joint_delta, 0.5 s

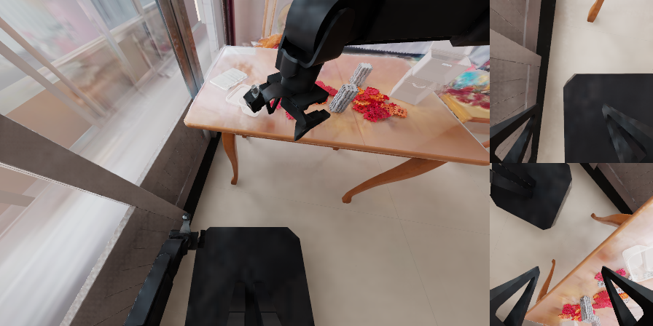R joints -101 27 101 -104 -90 44 78, 468 -69 189, 0 0 -100, 87 50 0, 99. L joints -30 -8 3 88 8 -3 -41, 251 266 -295, 30 0 -95, -1 -100 0, 99. Torso joints 120. Base. Camera 219 24 422, 50 0 -86, 0 -100 0

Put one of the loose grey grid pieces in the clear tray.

B523492508
